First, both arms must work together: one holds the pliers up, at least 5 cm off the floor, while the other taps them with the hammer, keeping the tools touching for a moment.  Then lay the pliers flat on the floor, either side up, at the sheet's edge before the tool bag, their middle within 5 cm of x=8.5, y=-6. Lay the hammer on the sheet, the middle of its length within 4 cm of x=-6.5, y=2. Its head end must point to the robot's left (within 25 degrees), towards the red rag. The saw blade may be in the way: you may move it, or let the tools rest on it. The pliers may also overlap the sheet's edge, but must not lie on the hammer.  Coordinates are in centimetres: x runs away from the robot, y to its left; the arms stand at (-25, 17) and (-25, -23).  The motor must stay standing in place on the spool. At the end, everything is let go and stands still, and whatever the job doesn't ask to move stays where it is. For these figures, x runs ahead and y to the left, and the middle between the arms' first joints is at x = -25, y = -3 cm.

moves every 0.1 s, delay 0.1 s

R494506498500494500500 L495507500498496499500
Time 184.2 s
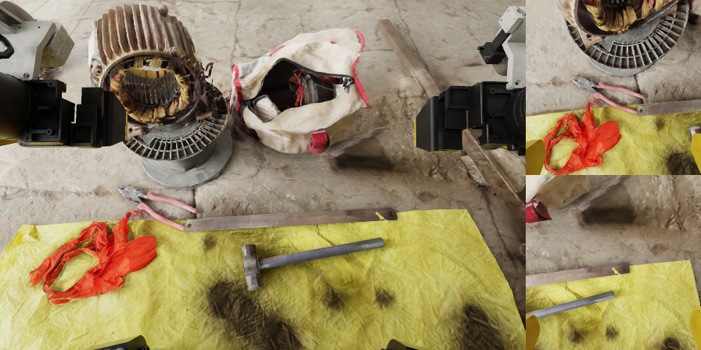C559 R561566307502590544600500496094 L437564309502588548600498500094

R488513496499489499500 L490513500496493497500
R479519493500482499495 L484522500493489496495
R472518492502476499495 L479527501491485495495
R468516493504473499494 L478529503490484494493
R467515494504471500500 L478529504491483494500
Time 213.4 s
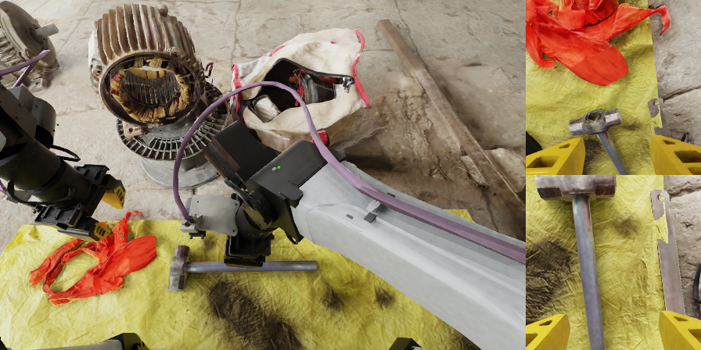C559 R487612290465594504502497600056 L431609295517598496518500598042

R532481494495493499500
R518489490495492500500
R512492491495494501500
R510492495497496502500
R508492496498497502500
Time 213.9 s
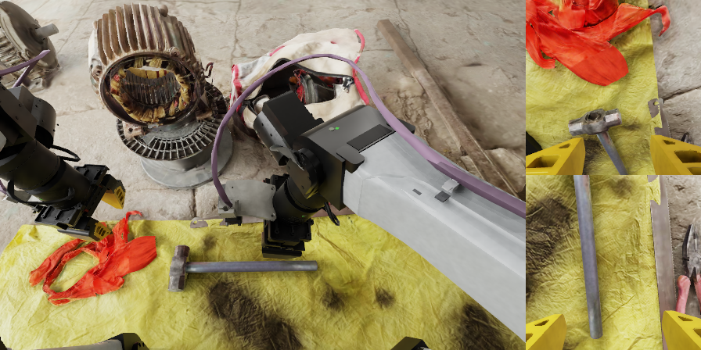C559 R499606291468595500499499600060 L431609295517598496518500598042

R507491497498497503500
R506490498498497503500
R506490498498498503500
R503492497498498503500
R501494495498498503500
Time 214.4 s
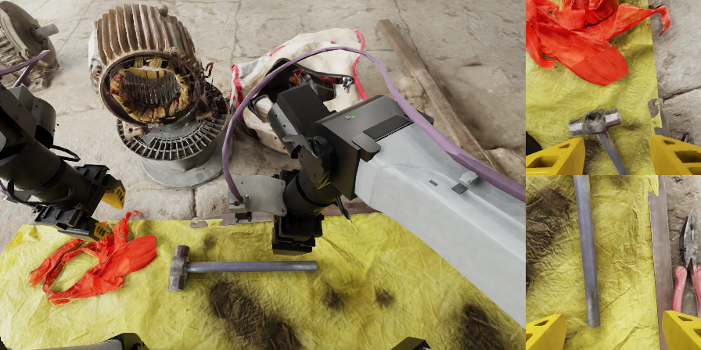C559 R502605292469595500498500600060 L431609295517598496518500598042

R499495495498498503500
R499495496499498503500
R499494496499498503500
R499494496499498503500
R499495497499499503500
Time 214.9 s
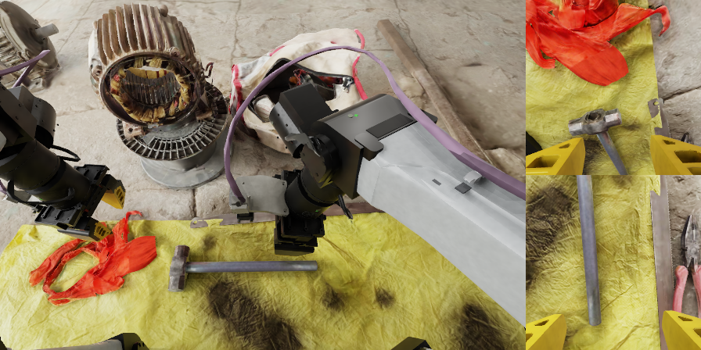C559 R503604291468595499497500600060 L431609295517598496518500598042

R499497498
hold
hold
hold
hold
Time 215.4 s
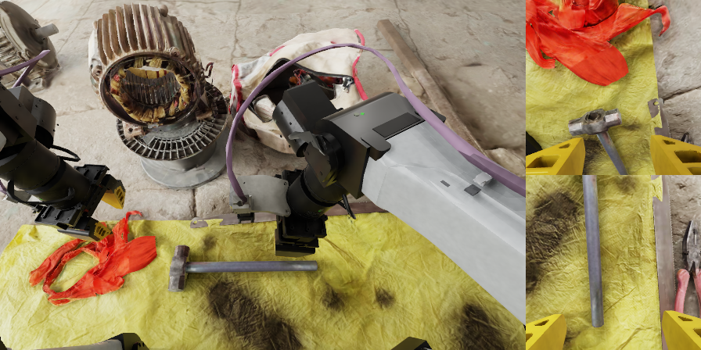C559 R502603291466594498496501600060 L431609295517598496518500598042

hold
hold
hold
hold
hold
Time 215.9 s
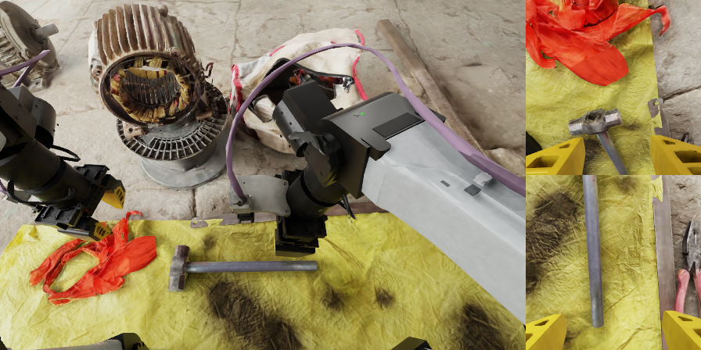C559 R502603291466594498496501600060 L431609295517598496518500598042

hold
hold
hold
hold
hold
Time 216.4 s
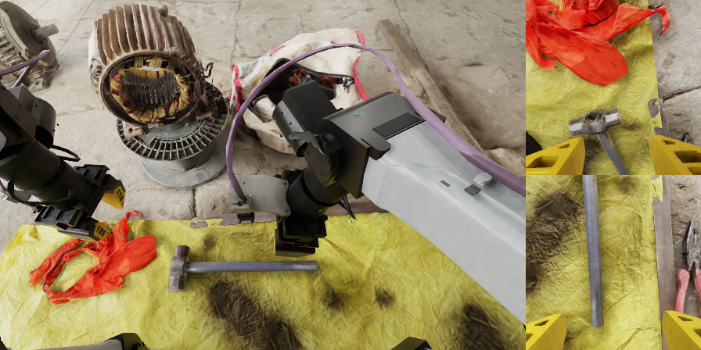C559 R502603291466594498496501600060 L431609295517598496518500598042

hold
